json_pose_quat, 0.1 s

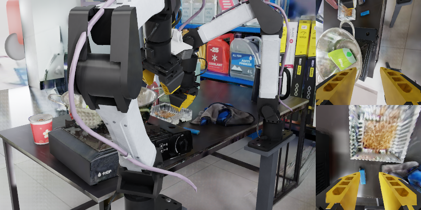R 297 -196 79, 18 -1 -98, 9 -100 3, 40. L 109 125 245, 31 -36 -88, -95 -10 -29, 49. Camera -439 720 436, 65 -70 -29, -73 -68 0
{"right": {"position": [0.297, -0.196, 0.079], "rotation": [0.011, 0.995, 0.046, 0.090], "gripper": 0.040}, "left": {"position": [0.109, 0.125, 0.245], "rotation": [0.024, 0.699, -0.672, 0.243], "gripper": 0.049}}

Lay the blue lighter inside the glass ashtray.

{"right": {"position": [0.266, -0.183, 0.064], "rotation": [-0.003, 0.994, 0.044, 0.099], "gripper": 0.046}, "left": {"gripper": 0.050}}
